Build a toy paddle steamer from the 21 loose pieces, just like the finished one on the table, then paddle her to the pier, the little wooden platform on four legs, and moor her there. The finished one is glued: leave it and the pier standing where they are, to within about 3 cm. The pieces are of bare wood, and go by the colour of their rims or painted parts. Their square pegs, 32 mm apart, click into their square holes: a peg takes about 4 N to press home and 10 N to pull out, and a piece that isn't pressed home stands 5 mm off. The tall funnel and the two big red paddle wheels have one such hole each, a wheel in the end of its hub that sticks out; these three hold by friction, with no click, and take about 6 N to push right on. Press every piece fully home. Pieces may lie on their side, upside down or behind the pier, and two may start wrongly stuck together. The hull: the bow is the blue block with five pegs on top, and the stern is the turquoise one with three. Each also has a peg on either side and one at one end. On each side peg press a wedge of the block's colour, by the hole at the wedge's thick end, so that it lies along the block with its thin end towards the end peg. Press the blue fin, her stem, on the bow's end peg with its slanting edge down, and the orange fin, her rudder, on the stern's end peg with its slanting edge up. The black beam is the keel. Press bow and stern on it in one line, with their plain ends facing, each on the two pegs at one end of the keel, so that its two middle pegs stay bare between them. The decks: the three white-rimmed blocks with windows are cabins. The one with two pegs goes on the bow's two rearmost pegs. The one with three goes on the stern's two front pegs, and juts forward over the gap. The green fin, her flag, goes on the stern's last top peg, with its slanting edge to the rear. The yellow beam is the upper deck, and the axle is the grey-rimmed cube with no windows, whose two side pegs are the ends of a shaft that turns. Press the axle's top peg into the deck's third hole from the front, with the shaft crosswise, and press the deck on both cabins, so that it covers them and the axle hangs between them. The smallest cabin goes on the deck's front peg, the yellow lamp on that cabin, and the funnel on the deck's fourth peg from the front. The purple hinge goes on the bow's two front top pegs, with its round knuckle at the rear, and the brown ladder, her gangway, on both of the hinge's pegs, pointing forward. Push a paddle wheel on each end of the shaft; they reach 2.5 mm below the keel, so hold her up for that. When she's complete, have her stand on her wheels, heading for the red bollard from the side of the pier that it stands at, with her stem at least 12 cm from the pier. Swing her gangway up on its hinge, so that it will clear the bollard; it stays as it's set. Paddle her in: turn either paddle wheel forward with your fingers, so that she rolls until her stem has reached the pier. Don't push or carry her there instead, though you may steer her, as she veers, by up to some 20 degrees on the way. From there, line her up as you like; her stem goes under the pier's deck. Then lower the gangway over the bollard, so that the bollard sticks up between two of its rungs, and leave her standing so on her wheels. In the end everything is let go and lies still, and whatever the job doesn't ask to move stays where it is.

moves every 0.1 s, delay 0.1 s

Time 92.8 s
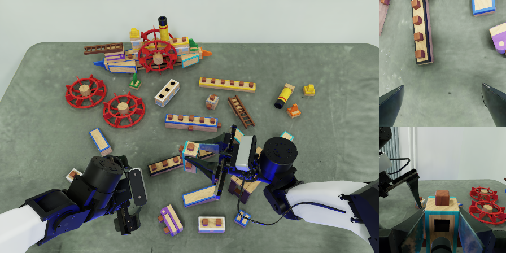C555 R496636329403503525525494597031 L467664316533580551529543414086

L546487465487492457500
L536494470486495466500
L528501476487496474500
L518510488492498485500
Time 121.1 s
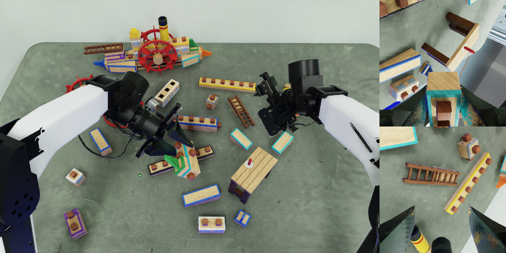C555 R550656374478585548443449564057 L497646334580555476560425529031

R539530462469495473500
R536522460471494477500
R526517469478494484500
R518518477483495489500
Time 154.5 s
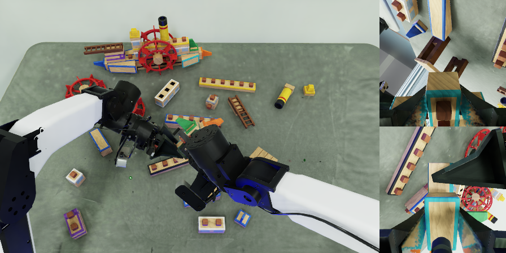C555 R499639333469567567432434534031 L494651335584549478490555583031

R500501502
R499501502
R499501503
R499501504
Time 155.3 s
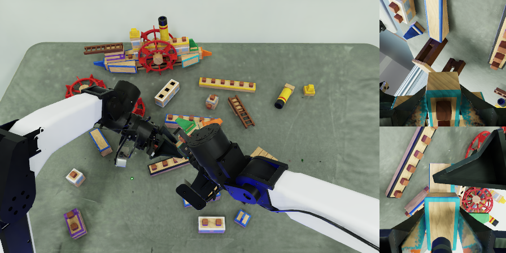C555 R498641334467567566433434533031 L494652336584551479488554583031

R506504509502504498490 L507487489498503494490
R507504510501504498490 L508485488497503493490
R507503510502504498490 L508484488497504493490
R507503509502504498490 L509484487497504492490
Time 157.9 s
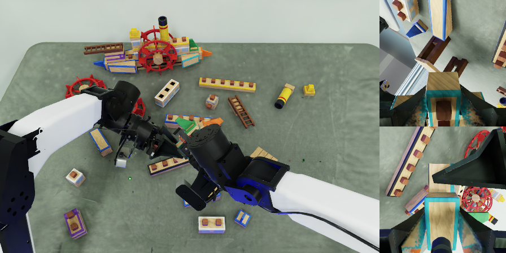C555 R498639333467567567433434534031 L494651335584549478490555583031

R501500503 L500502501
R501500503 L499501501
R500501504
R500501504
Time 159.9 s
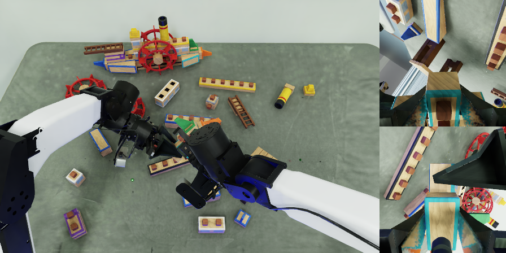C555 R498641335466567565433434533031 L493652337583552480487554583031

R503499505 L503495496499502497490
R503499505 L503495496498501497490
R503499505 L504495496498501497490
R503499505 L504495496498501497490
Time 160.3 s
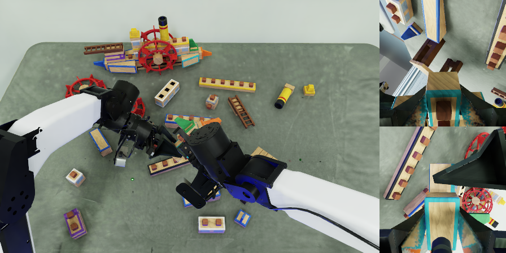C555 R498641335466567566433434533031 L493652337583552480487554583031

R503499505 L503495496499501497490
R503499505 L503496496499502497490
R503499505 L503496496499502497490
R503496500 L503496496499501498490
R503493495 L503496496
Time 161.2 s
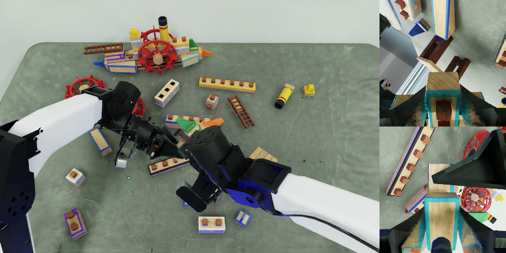C555 R499639333468566568433434533031 L495649334585546476492557582031

R499499498 L495507507503498504490
R498499498 L495507507503498504490
R498499498 L495507507503498504490
R498499498 L495507506502499503490
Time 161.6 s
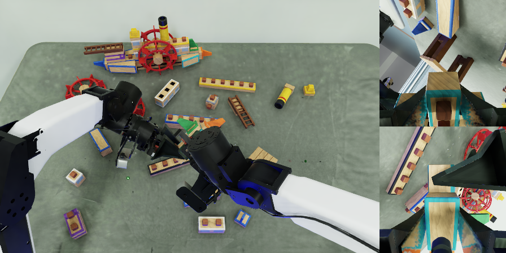C555 R499639333468566568433434533031 L495649334585546476492557582031

R499499498 L496507506502499503490
R499499498 L496506505501499503490
R499499498 L497506504501499503490
R499499499 L497505503
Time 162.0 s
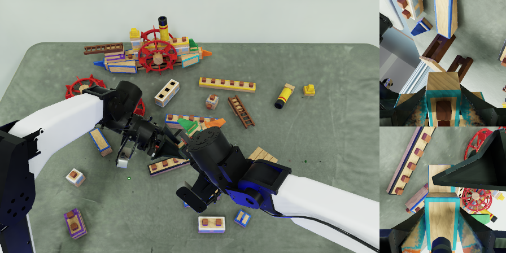C555 R499639333468566568433434533031 L495649334585547476492556583031

L497505503
L497504503
L498504503
L497504503
L502496496498500498490
L506492493498502496490
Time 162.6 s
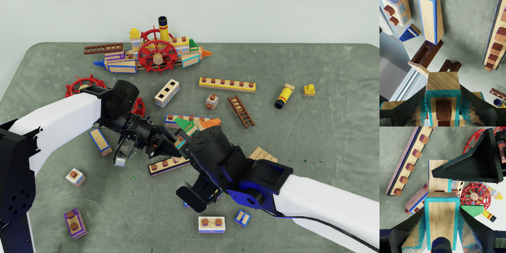C555 R499638332467566568434433533031 L493653337583553480487553584031

L505492495498501496490
L503494497499501497490
L502497499
L501498499
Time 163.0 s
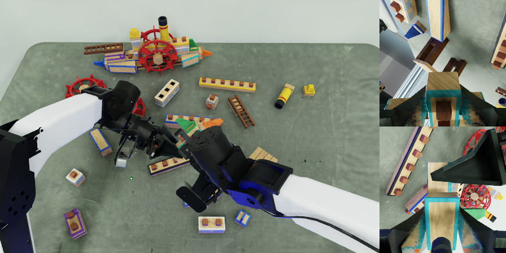C555 R499638332467566568434433533031 L494651336584550478489555583031

hold
hold
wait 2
R499501500501504497490
R499503499502508495490
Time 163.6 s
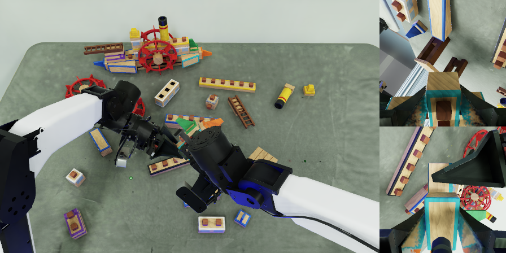C555 R498639332469566568433434533031 L494651335584549478490555583031

R500504500501507496490
R502503502500504499490
R502500502
hold
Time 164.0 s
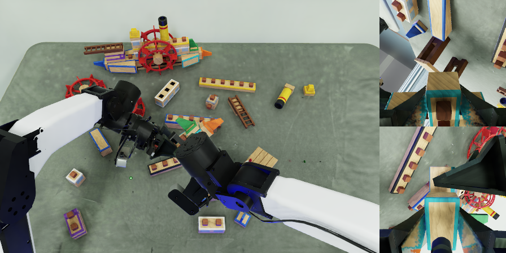C555 R498640332474566570432436536031 L494651335584549478490555583031

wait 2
R501499501
R501499501
R501499501
R500500501
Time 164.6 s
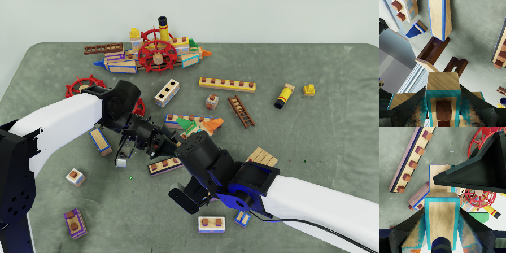C555 R498640333475566571433436536031 L494651335584549478490555583031

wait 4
R500501501
R500501502
R499502502
R499502502
R500502503
R500502503
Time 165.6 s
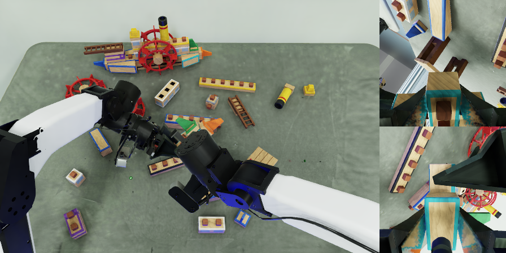C555 R498640334475566570433435537031 L494651335584549478490555583031

R500502503
R500502503
R500501502
hold
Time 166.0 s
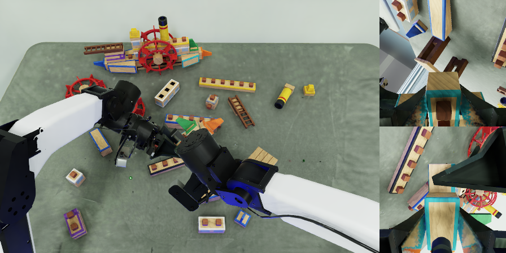C555 R498641334475566570433435537031 L494651335584549478490555583031

hold
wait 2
R501501502 L501498498
R501502503500501499490 L502497497499501498490
R503503504 L503494494498502497490
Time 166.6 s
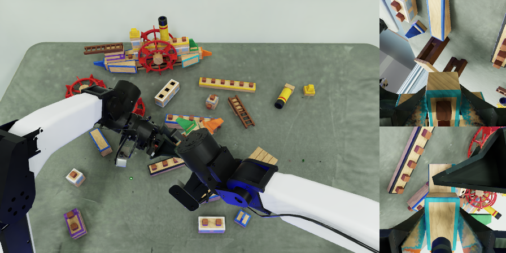C555 R498641334474566570433436536031 L494651336584550478489554583031

R505505505500502498490 L505491491497502495490
R505505505500503498490 L506490491497503495490
R506505506501503498490 L507489490497503494490
R506504505501503498490 L507489491498503494490
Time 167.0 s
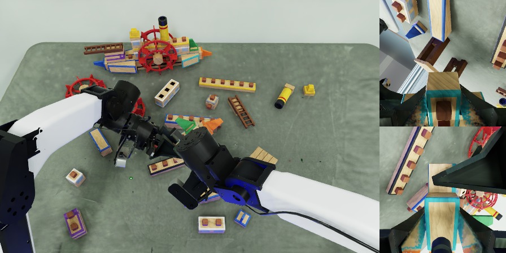C555 R498641335474567570433436536031 L494651335584550478489555583031

R506504505501503498490 L507489491498503494490
R504502503500502499490 L504495496498501497490
R501500501500500500490 L502500500499500499490
L502500499
L502499499
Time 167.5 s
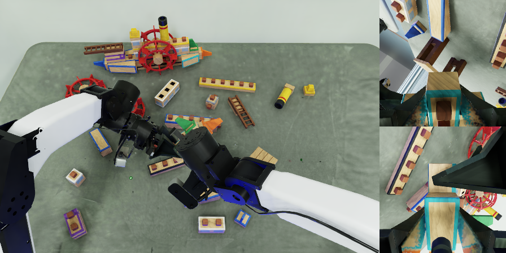C555 R498642335474566570433436536031 L494651336584550478489555583031

L502499499
L502499498
L502499498
L502499498
L502499498
L502499498
L501499499
L501499499
L501499499
L501498499
L501498499
R501500500500501500519
R501500500500501500519
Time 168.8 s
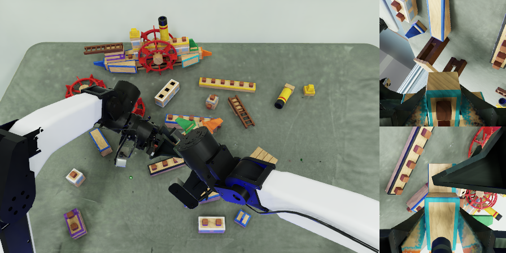C555 R498642336474567570433436536032 L494651336584549478489555583031

R500500500500501500516
R497500497 L496504505502498503490
R497500497 L495504506502498503490
R498500498 L496504504502498503490
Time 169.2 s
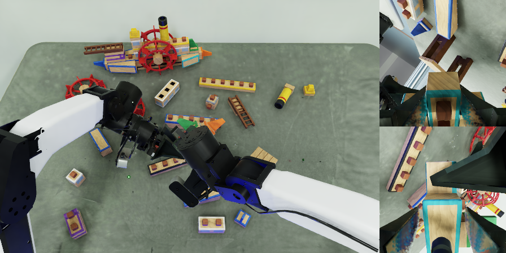C555 R499642336476566571433436538048 L495650335585547477492556583031

R498500499 L498503502
R505489489 L499502501
R511479479499500502500
R527471478495502507506
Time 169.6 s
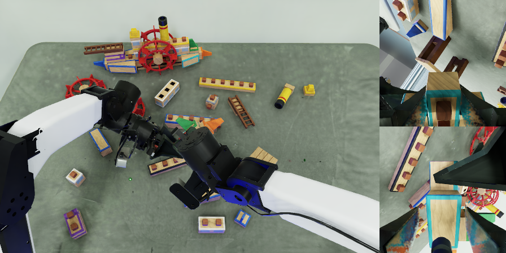C555 R500638333474566570434435537048 L494650335584549478490555583031

R539471482491505511506
R552477487486509517507 L493488501503498500490
R557482490484511522500 L485475502507497499490
R560493498486517521500 L477460501511494499490
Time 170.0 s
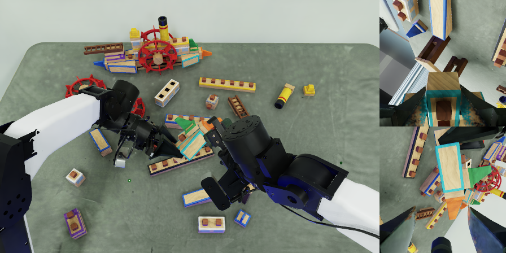C555 R519627329469569565453429553057 L492646336585550482488551585031

R558501505488521519500 L472456498513493500490
R557509511489524516500 L469452493515492501490
R555510514490526515500 L466452491516491501490
R534507517489520510500 L465454486517490501490
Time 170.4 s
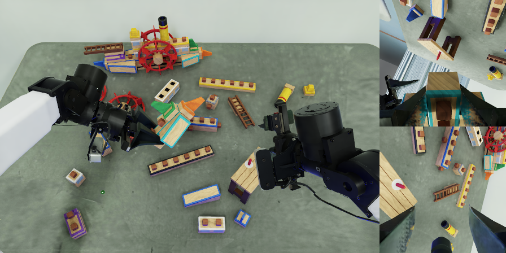C555 R539628333473572564484431570057 L482630334586551498480537591031

R515504519488513507500 L465456483518489502490
R487504522486503502500 L469462481517490502490
R470505524483497499500 L471467481515490502490
R457510523482494496500 L477477482512492502490
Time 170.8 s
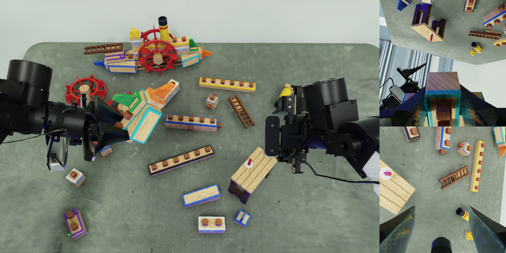C555 R540630343478582553497445583057 L468612326583550524465514593031

R454515520482493495500 L481481484511493502490
R452523515482493493500 L490490492506496502490
R453528512483493492500 L496497499503498502490
R452535505483492491500 L499500502
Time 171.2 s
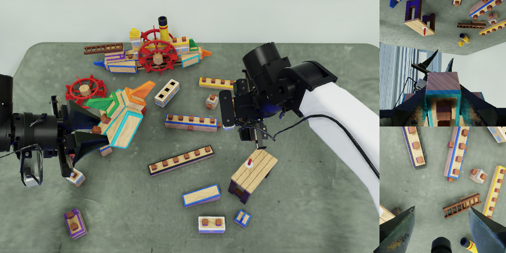C555 R521637352480593532485465592057 L463607321580550533459505591031

R452538501483492490500
R453543494484492488500
R456547488484493488500
R464547483486493488500
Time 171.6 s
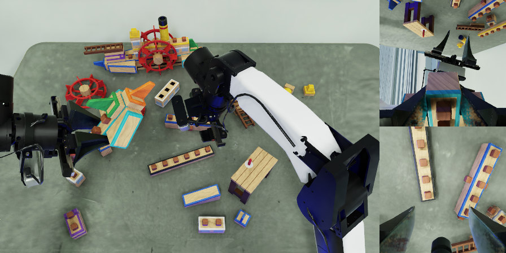C555 R501652352490599512471485595057 L463607322580550533459505591031

R471545482488494489500
R483536486492496492500
R492530489494498494500
R499516495497499497500
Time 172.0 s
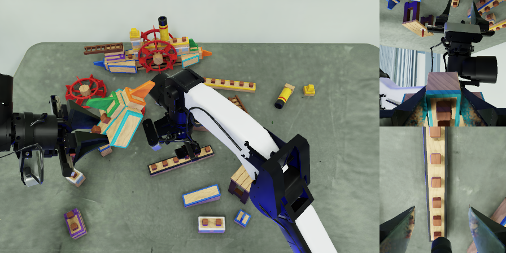C555 R491666346499600501464498593057 L463607322580550534459504591031

R502508498
R502503499
R501502500
hold
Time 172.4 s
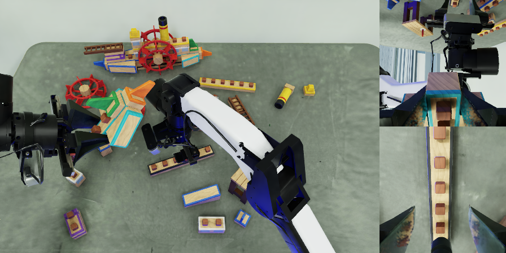C555 R491667346500600500464500593057 L463607322580550534459504591031

R502502499
R502503499
hold
hold
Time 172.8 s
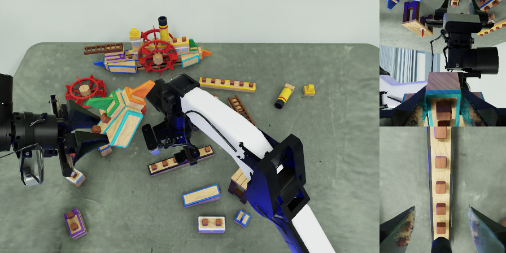C555 R491668346500600500464500593057 L463607322580550534459504591031

hold
hold
R500509499500499499500
R500519499
R500524500
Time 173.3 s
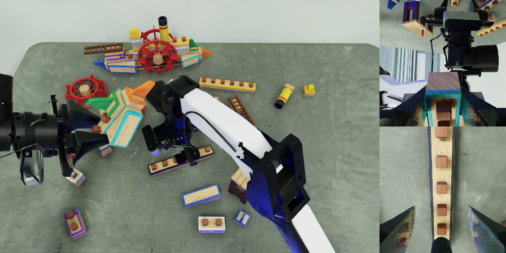C555 R492672345502600499464502593057 L463607322580550534459504591031

R498523501
R497516502
R497509503
R498502502502500500460
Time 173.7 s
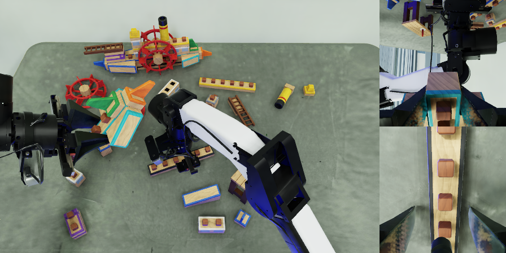C555 R492679345502600499464502593057 L463607322580550534459504591031

R499500502501500500460
R500500500500500500460
R500500499500500500470
R499500499500500500470
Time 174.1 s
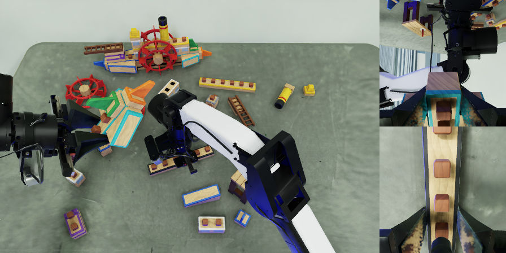C555 R492679346502600500464500593031 L463607322580550534459504591031

R500500499500500500470
hold
hold
hold
hold
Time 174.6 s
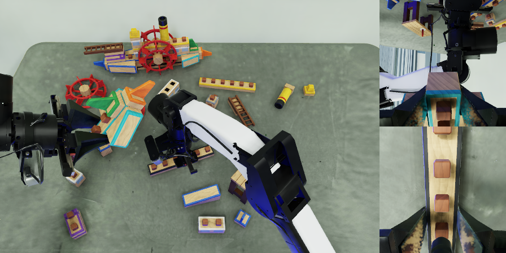C555 R492679346502600501464500593031 L463607322580550534459504591031

R498486498500498500490 L496489498503499500490
R497472497500496500490 L491477496507497500490
R490471489500485500490 L488469493509495501490
R486478480499475499490 L488467491509495501490
R479489470499463498490 L489473490508495501490
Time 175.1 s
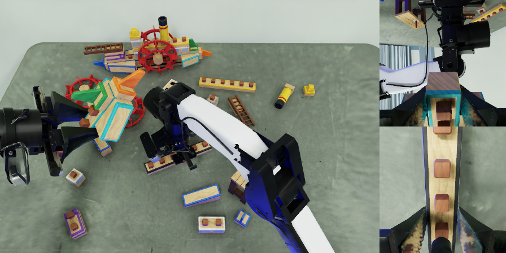C555 R490672343502600501454500589031 L460597320578546542455495589031

R475494466500457499490 L490477490506495501490
R476499465501455500490 L494488494503497501490
R477499468502455501490 L497497498
R482502476502464501490 L498503500
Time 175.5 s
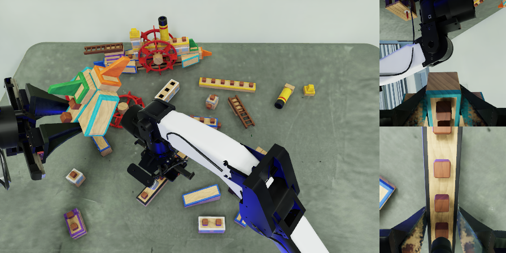C555 R480672328503600500412503548031 L458589317576543549451487586031

R486506482502472501490 L499502501
R492512491501483501490 L499502501
R496514498501491501490 L499502501
R498512502501497501490
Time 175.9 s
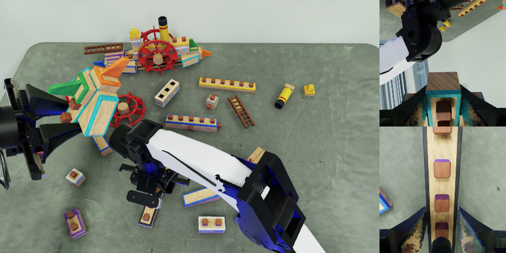C555 R477676322503600501403502524031 L457589317576543549451487586031

R499511502
R499507502
R499503502
hold
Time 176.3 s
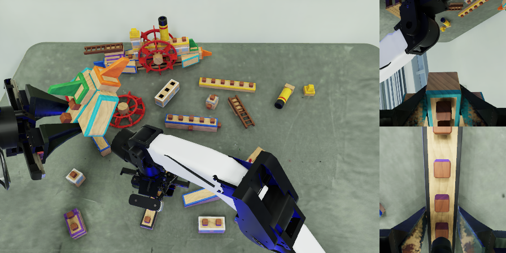C555 R476679322502600502403501523031 L457589317575544549451488586031

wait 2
R500500501500500500527
R501500501500500500527
R501500501500500500523
R501500500500500500505
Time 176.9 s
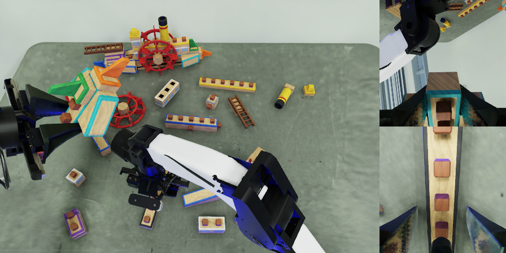C555 R476679323502600502403501523056 L457589317575544549451488586031

hold
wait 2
R500484501
R501468502501502501500
R508454505501510504500
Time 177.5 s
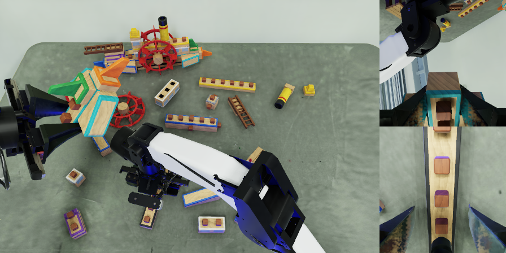C555 R476675323501600503403500523057 L457589317575544549451488586031

R516449508501517507500
R526449512501528512500
R531452512501534516500
R534455511501538520500
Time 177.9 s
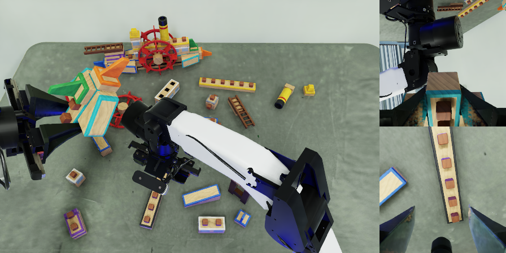C555 R486656327491599507414489550057 L457589317575544549451488586031

R534457510501539522500
R536460505501539524500 L504515506503506508490
R537463502500539525500 L509530513505512517490
R537467497500538526500 L514546516508520525490
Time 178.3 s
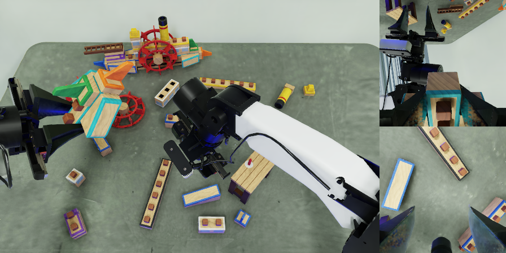C555 R502642329472594518454470583057 L459595320574549545458482589031

R537470495500538527500 L516553514510526529490
R537475490499537528500 L517555509512532530490
R537477488500536530500 L517556505512535530490
R535483485500534531500 L515554500511538528490
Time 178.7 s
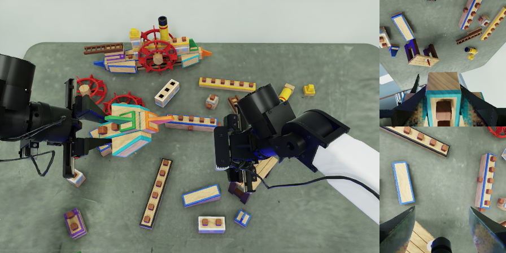C555 R519635325457583535507464593057 L466616324565572524503466594031

R533487484500533532500 L514553496510539526490
R530493483500531533500 L512550492508541524490
R528497483501529533500 L511548489507542523490
R522500486501525531500 L508546487505543521490
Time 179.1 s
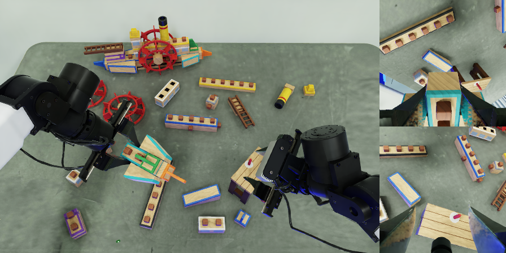C555 R533635317448566554555477580057 L472636321546589502558468574031

R518502488502522529500 L506545485504544519490
R513502492502517525500 L503542483502544517490
R510501494503513521500 L502540482501545516490
R504495498503507513500 L499536481499544515490
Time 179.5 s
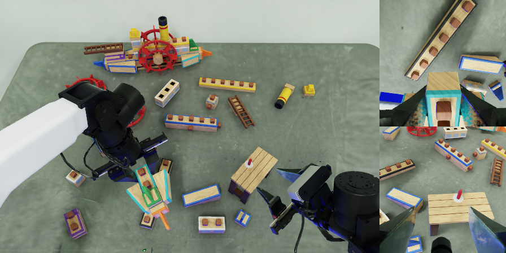C555 R540640313446551567577497564057 L474653315522596485594483530031

R500492501503503507500 L498533481497543514490
R499490502503501503500 L496529485497535511490
R499492502503500502500 L496526487497529509490
R499492501503500502500 L495523492498518506490
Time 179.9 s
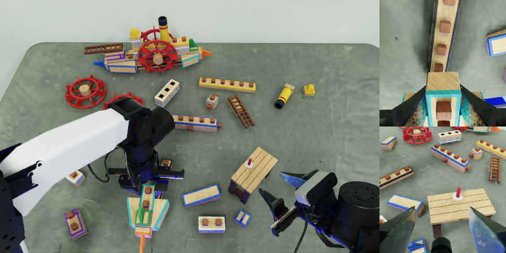C555 R540640312446548569578500562057 L474665310501597477599496485031

R499492501503500502500 L496522495498510504490
R499494501 L497514498499504502490
R500496501 L498506498
R500498500 L498501498
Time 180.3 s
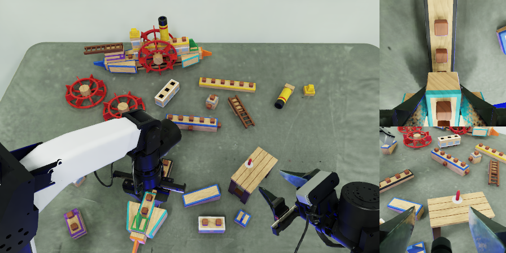C555 R540638313445546570578500562057 L474670309497597477597497477031

L497500497
L497500497
L497500497
L498500497
L498500498
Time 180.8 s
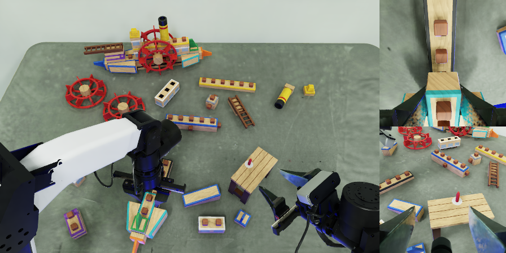C555 R540638313445545570578500562057 L474670309497597476597498477031

hold
hold
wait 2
L500502499499499501490
L500504497498500502490
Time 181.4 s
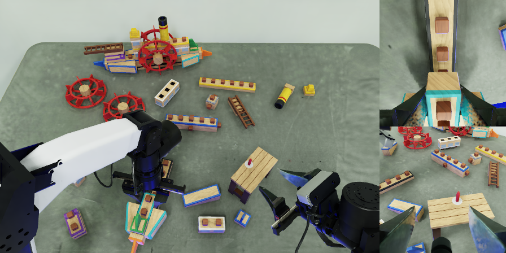C555 R540638313445545570578500562057 L473670308495597475597499477031

L500504498
L501503499
hold
hold
